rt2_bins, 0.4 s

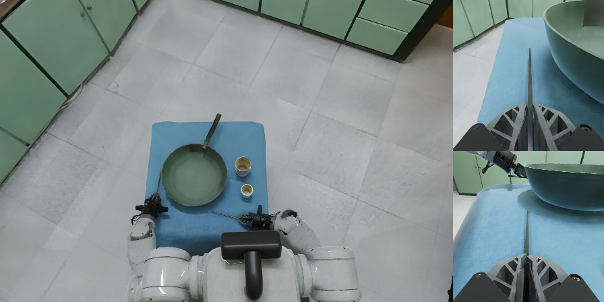R 242 -4 11, 24 90 -38, 97 -26 0, 5. L 362 398 27, 84 -8 -54, -9 -100 1, 5. Camera 9 39 1412, 38 1 -92, -2 -100 -2

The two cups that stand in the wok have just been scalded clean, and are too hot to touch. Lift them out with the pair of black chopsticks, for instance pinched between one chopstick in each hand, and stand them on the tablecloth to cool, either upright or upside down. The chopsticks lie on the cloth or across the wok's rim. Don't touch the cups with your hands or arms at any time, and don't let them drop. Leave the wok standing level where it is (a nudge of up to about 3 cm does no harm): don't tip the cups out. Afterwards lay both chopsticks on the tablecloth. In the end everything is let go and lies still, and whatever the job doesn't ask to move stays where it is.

0 128 129 126 128 128 128 255 129 124 120 128 128 128 255
